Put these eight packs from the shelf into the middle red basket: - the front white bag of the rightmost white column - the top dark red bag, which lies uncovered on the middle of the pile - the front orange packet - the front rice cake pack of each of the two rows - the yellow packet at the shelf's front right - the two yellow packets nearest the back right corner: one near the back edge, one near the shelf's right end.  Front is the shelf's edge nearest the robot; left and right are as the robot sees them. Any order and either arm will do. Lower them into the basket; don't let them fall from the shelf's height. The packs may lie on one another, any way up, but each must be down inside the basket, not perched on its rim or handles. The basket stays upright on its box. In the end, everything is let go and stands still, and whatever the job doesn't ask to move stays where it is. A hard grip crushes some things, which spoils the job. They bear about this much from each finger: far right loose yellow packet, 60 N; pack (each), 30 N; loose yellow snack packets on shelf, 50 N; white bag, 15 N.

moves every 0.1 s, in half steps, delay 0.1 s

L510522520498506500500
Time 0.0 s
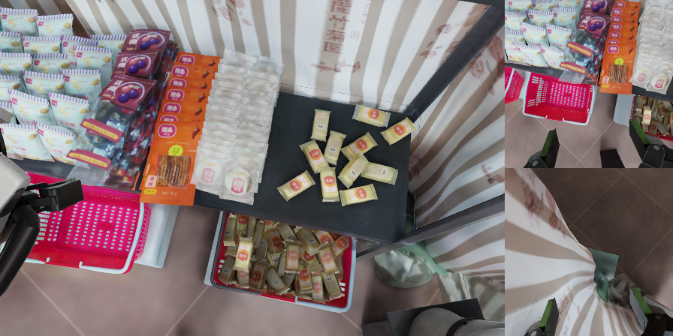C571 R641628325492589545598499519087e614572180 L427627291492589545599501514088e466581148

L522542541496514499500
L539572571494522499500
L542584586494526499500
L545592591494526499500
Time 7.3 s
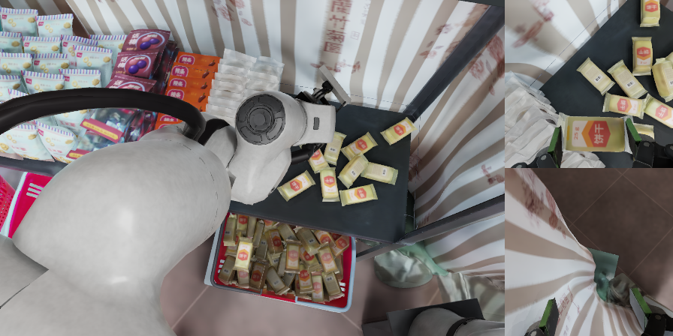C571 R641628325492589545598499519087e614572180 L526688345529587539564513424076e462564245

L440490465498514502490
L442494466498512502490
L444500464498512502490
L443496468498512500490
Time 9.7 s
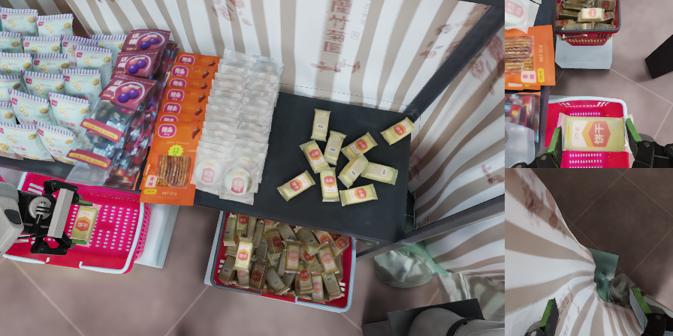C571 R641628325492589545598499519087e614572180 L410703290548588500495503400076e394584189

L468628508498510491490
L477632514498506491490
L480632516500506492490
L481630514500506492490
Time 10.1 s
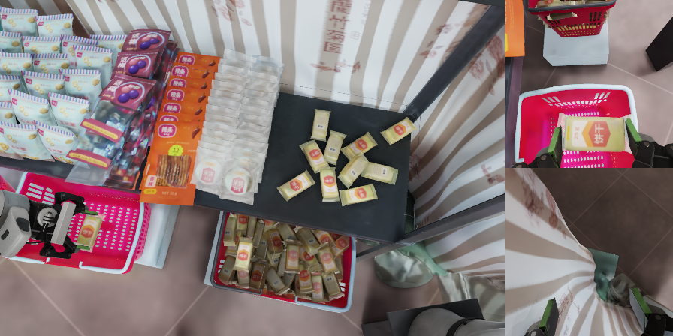C571 R641628325492589545598499519087e614572180 L406730292554584497489503401076e381600201

L484628517499504494490e464588568
L490630520499504496490e473586572
L500628529
L506628532
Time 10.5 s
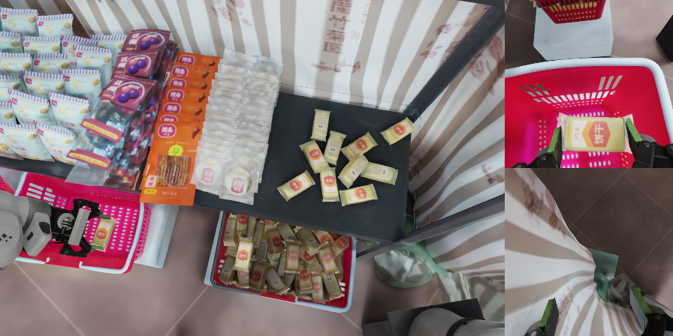C571 R641628325492589545598499519087e614572180 L405757296557582495487503401076e375621214

L508630530
L510626531
L508610530
L505596524e520568561
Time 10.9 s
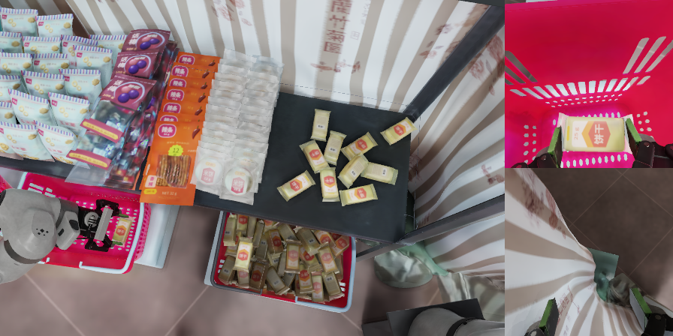C571 R641628325492589545598499519087e614572180 L408783302558582495488503401076e375640225

L498572512e517544546
L497556505
L497526504
L498508500
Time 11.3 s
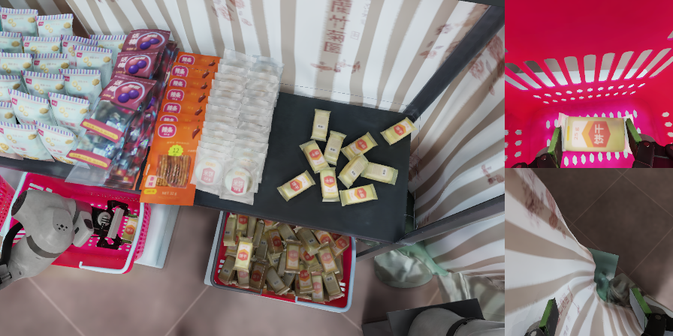C571 R641628325492589545598499519087e614572180 L408795304557582495488502401076e377649233

L500500500
hold
hold
hold
L500500498500500500514
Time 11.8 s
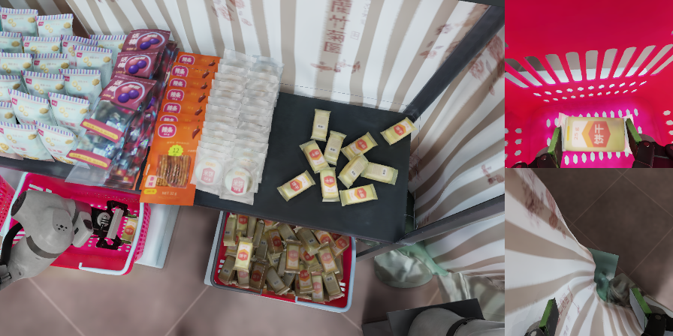C571 R641628325492589545598499519087e614572180 L408795304557582495487503401076e377649233

L500500498500500500512
L500500498500500500512
L500500500500500500506
hold
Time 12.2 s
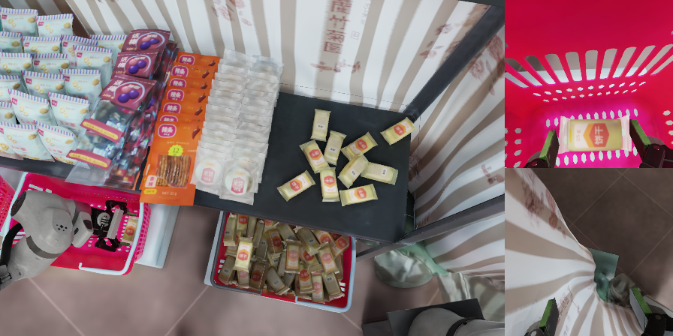C571 R641628325492589545598499519087e614572180 L408795304557582495487503401088e377648232

hold
L497468493500500500495
L497438487500500500495
L491394476498500502486
L490372469498500502491
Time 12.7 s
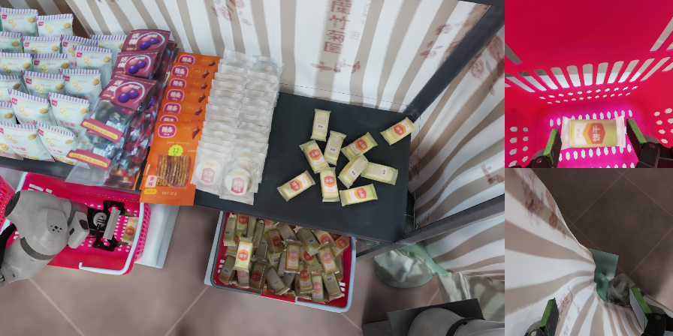C571 R641628325492589545598499519087e614572180 L407784302557582495487503401081e376639228

L494364468500500500483
L494368468500500500491e507378456
L498370471498498500483e519380459
L501368474498498500491
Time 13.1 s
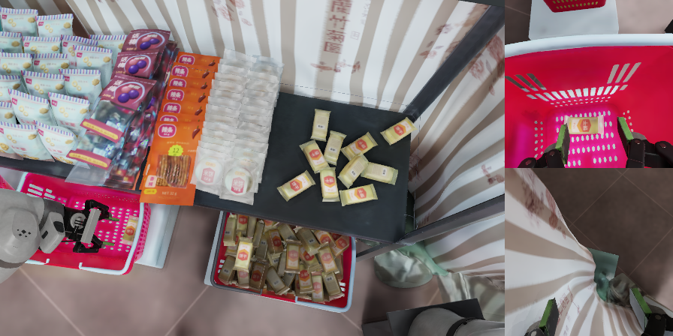C571 R641628325492589545598499519087e614572180 L405756295557582496488503401062e376616217

L507366477498496500493
L509370473500492500500
L515368477500490500500
L519366477498490500500
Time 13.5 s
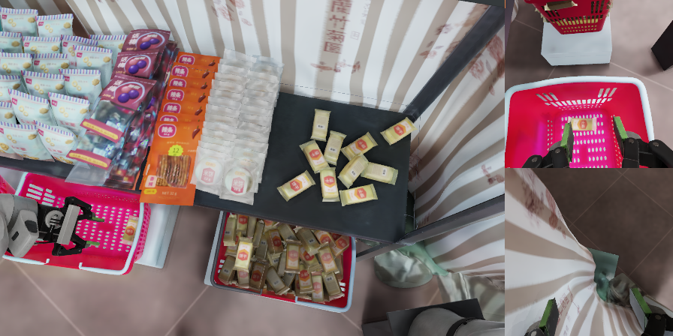C571 R641628325492589545598499519087e614572180 L406729292557582499493504400054e385594207

L528370483498490502500e584392460
L539374488497488504500e599394465
L572392498496488509500
L590404508495486513500
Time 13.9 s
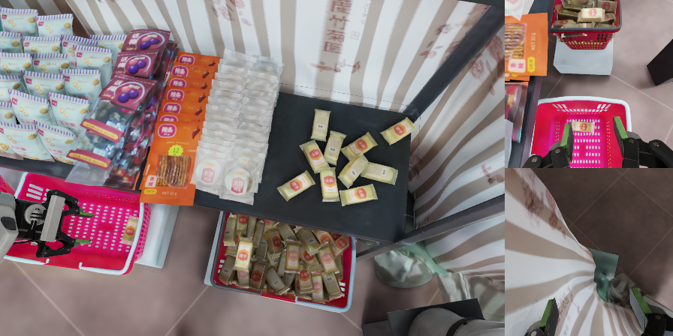C571 R641628325492589545598499519087e614572180 L414703290554584502501502400054e401575198

L610434522496484520500
L617456528496484522500
L624482533495486524500
L621492539493488523500
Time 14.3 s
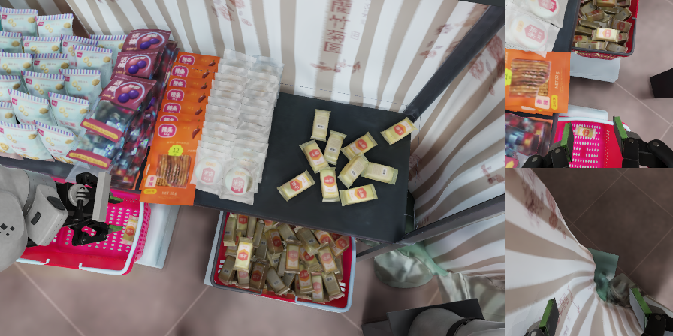C571 R641628325492589545598499519087e614572180 L438692297541591505511501401054e418563198

L620502541493488525500
L622502543493488525500
L622504543495486524500
L618504542495486524500
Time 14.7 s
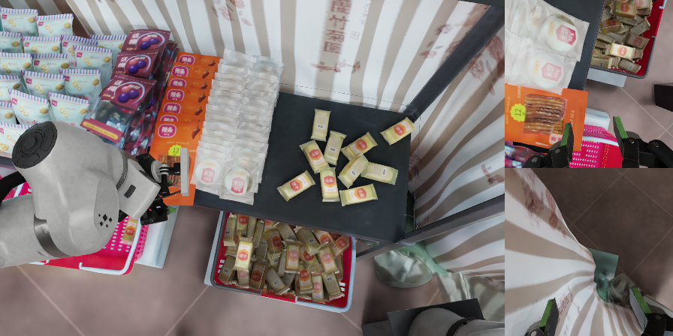C571 R641628325492589545598499519087e614572180 L464691306524597505520500402054e432558210

L618502544494488519500
L619502545495488515500e597496567
L619502545499488506500e595502554
L618504540502488502500
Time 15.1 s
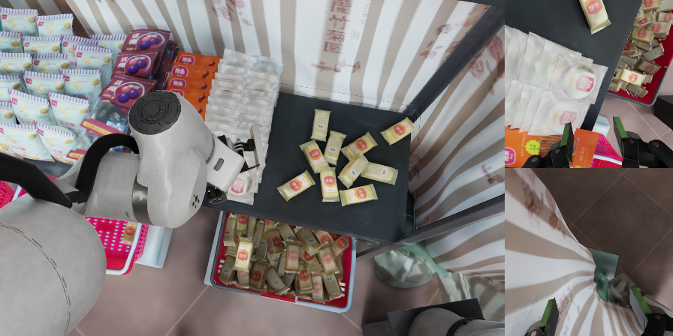C571 R641628325492589545598499519087e614572180 L490691315514599505528501404054e452556223

L618506542504488493500
L623504545504488489500
L623504545508488483500
L621506545508488481500
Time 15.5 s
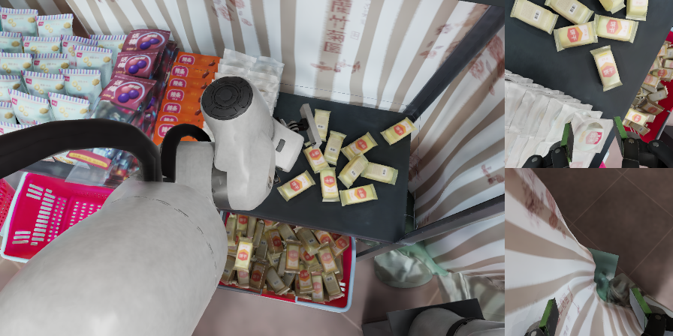C571 R641628325492589545598499519087e614572180 L516690325521597511537502407054e471559228

L624506542508488479500
L623506545508490479500e589538512
L623504545510490480500e587542512
L626506544511488478500
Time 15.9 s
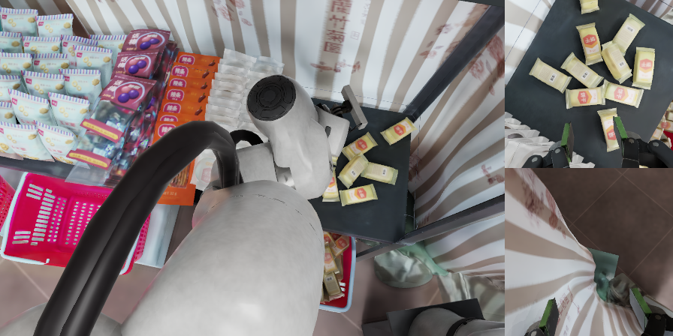C571 R641628325492589545598499519087e614572180 L543690334535592520545502411054e488566232

L623512545508488479500
L621518547508490481500
L621534549507488487500e591578516
L619546545506488489500e596592509
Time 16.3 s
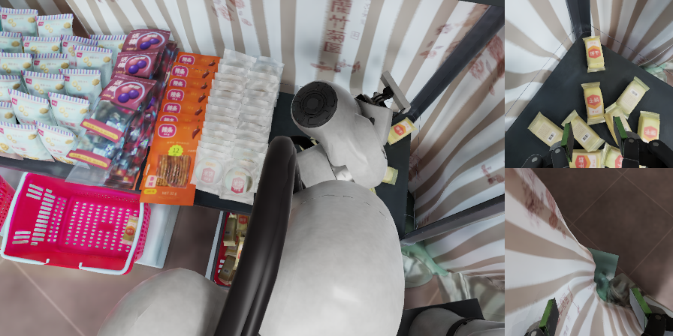C571 R641628325492589545598499519087e614572180 L568692344545585528553500415054e503579236

L614558543504490493500
L605564544501490494500
L578558538500490498500
L560550526500494500500e546584503
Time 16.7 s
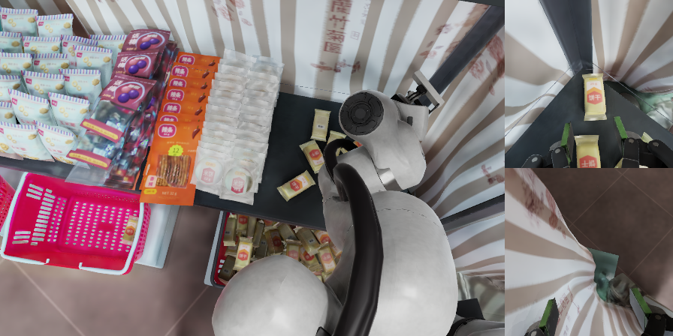C571 R641628325492589545598499519087e614572180 L589704353546582534559500419054e517596239

L529526508e528546493
L510508500
L499502496
L497506495
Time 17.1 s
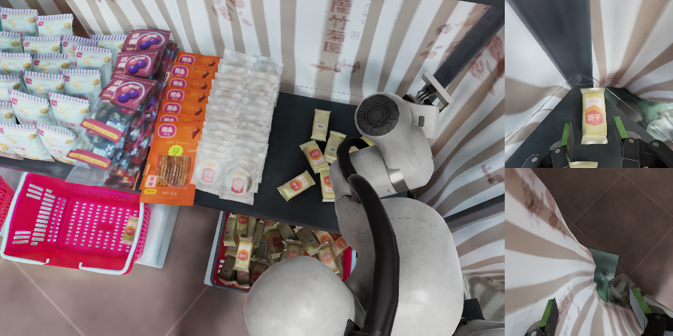C571 R641628325492589545598499519087e614572180 L593706355546582534560500420054e522604239

L499510494
L501504496
hold
hold
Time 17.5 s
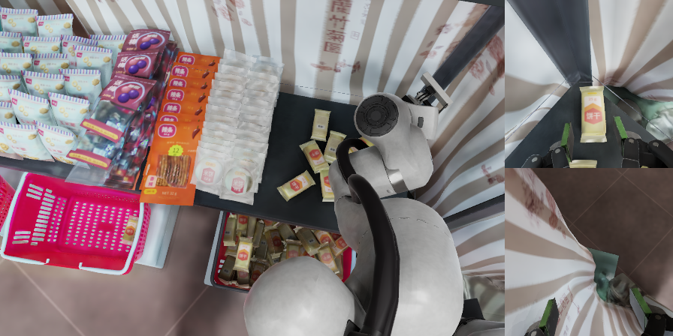C571 R641628325492589545598499519087e614572180 L593707354546582534559500419054e522604240

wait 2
L507520506500506500500
L514538509500514500500
L520548514500514498500
L518540514500508498500
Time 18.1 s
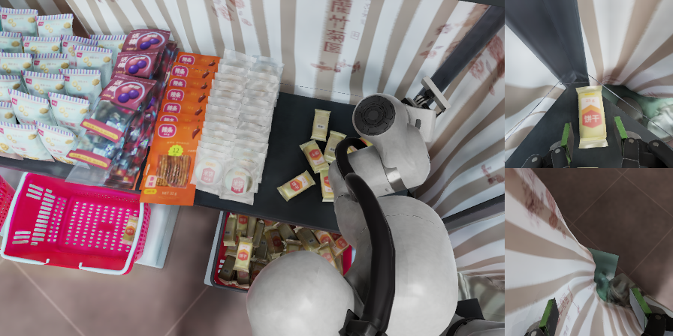C571 R641628325492589545598499519087e614572180 L594714355548582531554500416054e523609242

L519532508e513542505
L517534506e515544499
L509520504
L504504503
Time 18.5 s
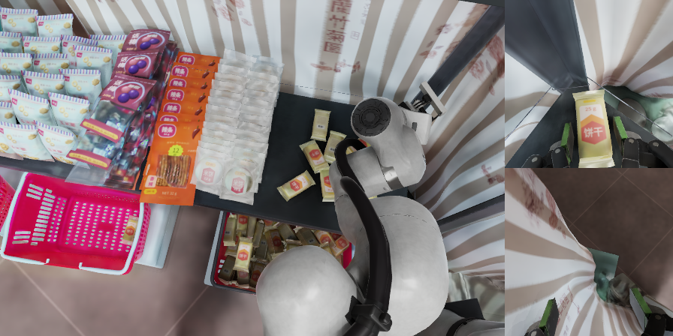C571 R641628325492589545598499519087e614572180 L598721356548582530553500415054e524615243

L498496502500502500460
L498498500498502500460
L500500498498502500460
L500498500500500500460
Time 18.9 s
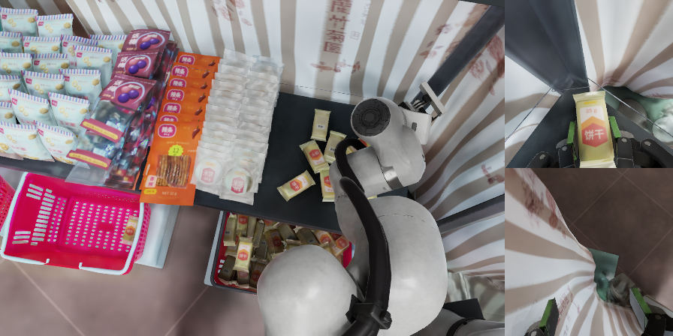C571 R641628325492589545598499519087e614572180 L597720356549582530552500415037e524616244

L500500500500500500464
L500500498500500500464
L500500498500500500464
hold
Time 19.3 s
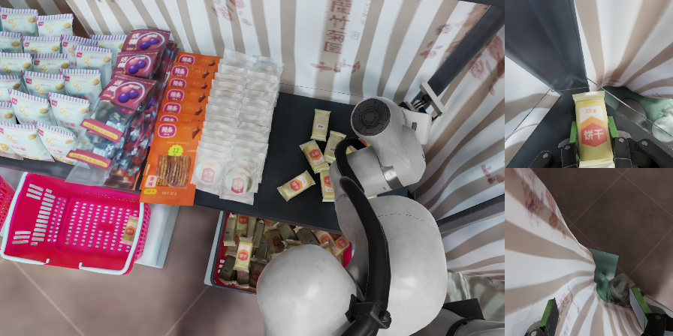C571 R641628325492589545598499519087e614572180 L597720356549582530552500415037e523613243

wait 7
L478474500
L457448499
L429430486498504500490
L418432471498508502490
L401438457497510504490
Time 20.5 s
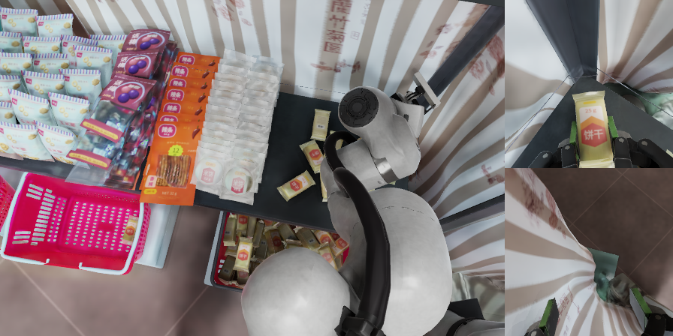C571 R641628325492589545598499519087e614572180 L585708354549582529550500413037e518600240

L393434452498512502490
L386436448498514502490e445404458
L386436450498514502490e441414457
L388446449497512504490
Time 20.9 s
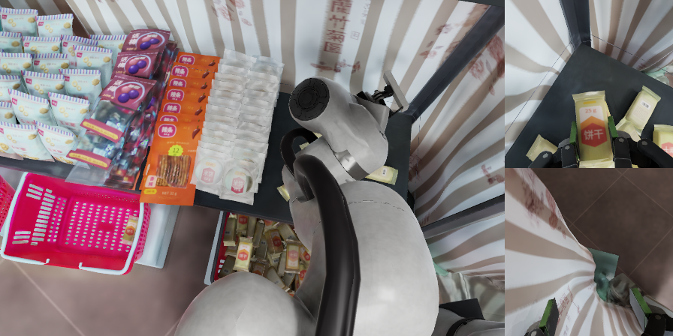C571 R641628325492589545598499519087e614572180 L561694345550583523541500409037e506580234

L384454450497512504490
L375468450498514502490
L375474450498514502490
L375486450500512502490
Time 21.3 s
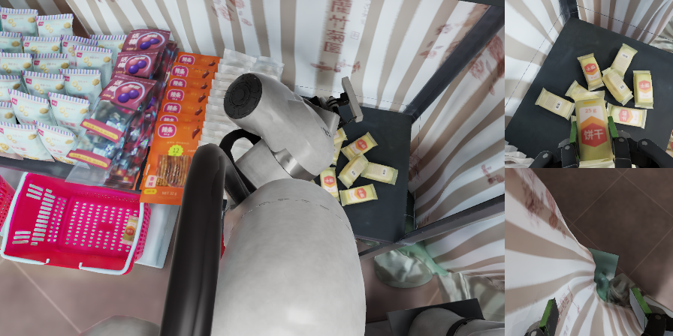C571 R641628325492589545598499519087e614572180 L535687334550585517532500405037e488566229

L377492453499512504490e404458482
L373496452499512504490e386464487
L375496452498512502490
L381496455498510502490
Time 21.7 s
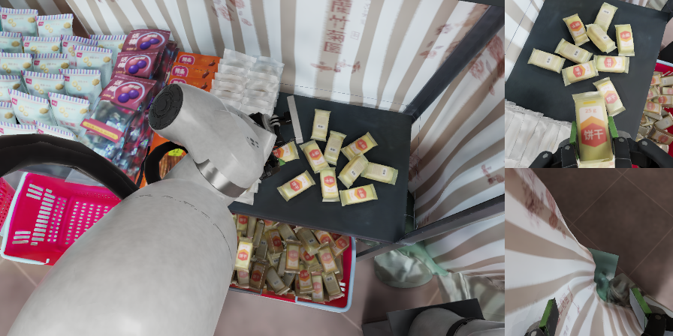C571 R641628325492589545598499519087e614572180 L509687324549586512523500403037e465558226

L426494475
L421492476500506502490
L397502463499510506490
L365500450497510504490
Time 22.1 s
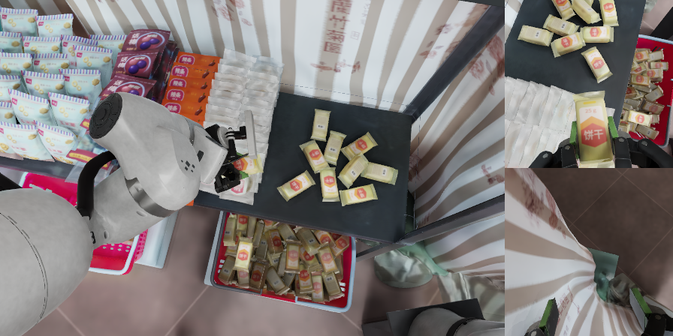C571 R641628325492589545598499519087e614572180 L489687316548588507517499401037e437558222

L367492453500512500490
L375498454499512504490e439516430
L375500454497510505490e454516437
L371496451497510504490
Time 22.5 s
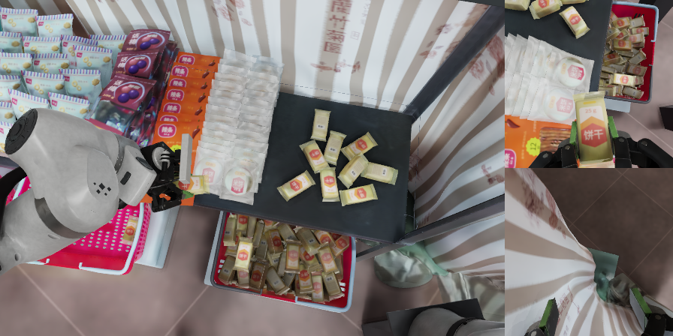C571 R641628325492589545598499519087e614572180 L462686306547588503508499400037e424560208

L369498451498512502490
L371500453497512504490
L371512460497512504490
L371520460497512504490e481510494
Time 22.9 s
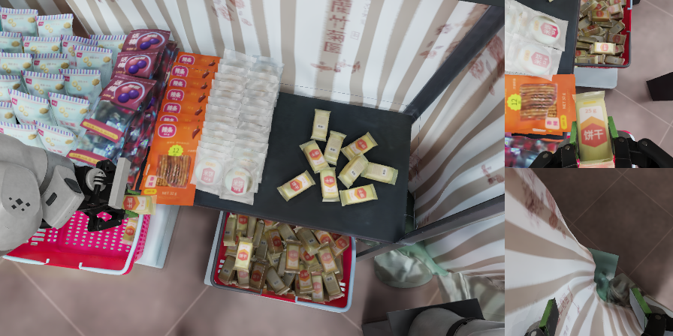C571 R641628325492589545598499519087e614572180 L435687296545589498498499400037e419563200

L376548469498510502490e476508530
L384564478498508502490
L405584493498506502490
L446558503
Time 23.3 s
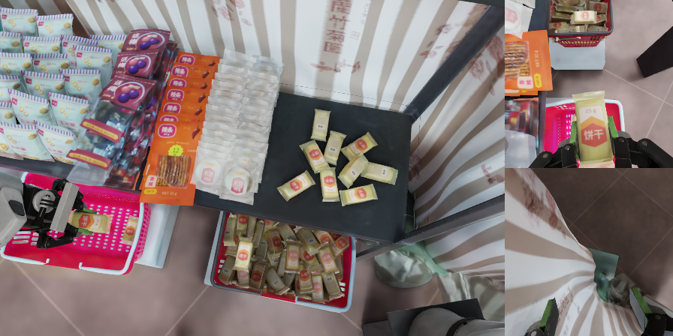C571 R641628325492589545598499519087e614572180 L411699291544590494491498400037e412566205

L450574506498504500490
L441602508
L441634519496502497490
L456636526
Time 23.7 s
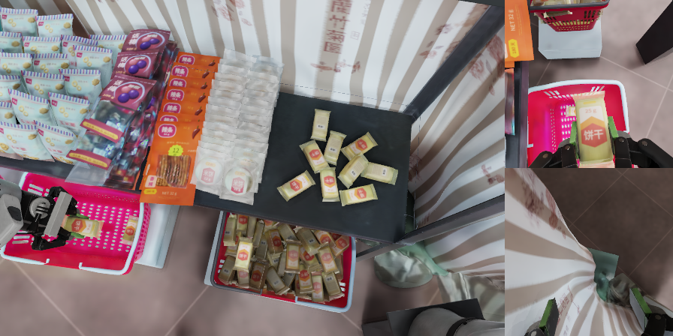C571 R641628325492589545598499519087e614572180 L404720293546589493488498401037e398578214

L448626526498500502490
L451624521
L458632516498500500490e455600558
L461634510e466602558
